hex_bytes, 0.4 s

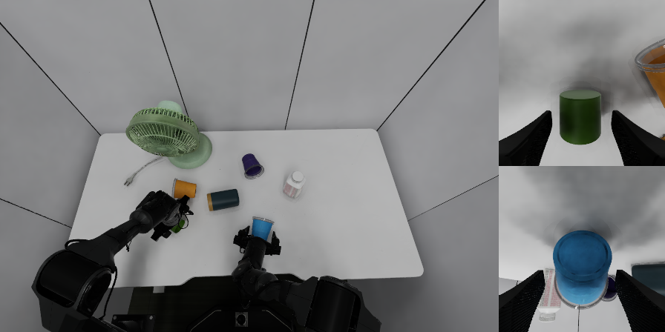R 49 835 197, 20 70 69, -97 4 24, 78. L -242 838 236, -14 99 9, 53 0 85, 67. Camera 885, 1 88 47, 100 -2 0

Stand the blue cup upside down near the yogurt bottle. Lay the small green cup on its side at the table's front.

8488028987F37FD8014EE7F680187680A7FD7DF662
